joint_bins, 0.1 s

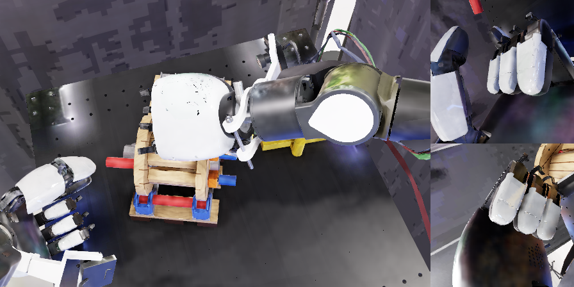R joints -9 -76 66 -160 20 59, 483 -5 131, 1 0 -100, -38 -93 0, 11, tips 33 88 69, 33 51 73, 25 75 6, 39 75 -6, 52 74 -22. L joints 28 -52 61 14 36 -89, 488 152 114, 73 -67 -9, 10 25 -96, 26, tips 23 -95 69, 22 -41 71, 23 -72 9, 39 -70 -3, 56 -67 -12. Camera 171 74 698, 47 -14 -87, -29 -96 0

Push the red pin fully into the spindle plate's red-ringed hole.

128 128 128 128 128 128 0 128 128 128 128 128 128 128 128 128 128 128 128 128 128 128 131 130 128 130 119 139 88 128 128 128 128 128 128 128 128 128 128 128 128 128 128 128
